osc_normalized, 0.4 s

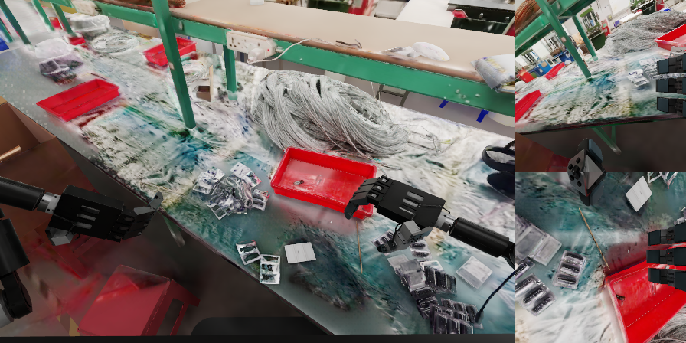R 404 -334 135, -4 -5 -100, -98 -17 5, 102, tips -111 -44 143, -150 -161 136, -124 -181 136, -99 -201 128. L 464 420 198, 89 31 -35, 31 -95 -5, 114, tips -111 41 144, -161 174 130, -136 197 129, -109 215 122. Base. Camera 41 -2 768, 69 1 -72, 0 -100 -1

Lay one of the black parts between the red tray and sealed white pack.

[0.000, 0.000, 0.000, 0.000, 0.000, 0.000, -0.77, 0.000, 0.000, 0.000, 0.000, 0.000, 0.000, 0.000, 0.000, 0.000, 0.000, 0.000, 0.000, 0.000, 0.000, 0.000, 0.000, 0.000, 0.000, -1.00, 0.000, 0.000, 0.000, 0.000, 0.000, 0.000, 0.000, 0.000, 0.000, 0.000, 0.000, 0.000, 0.126, -0.002, 0.023]
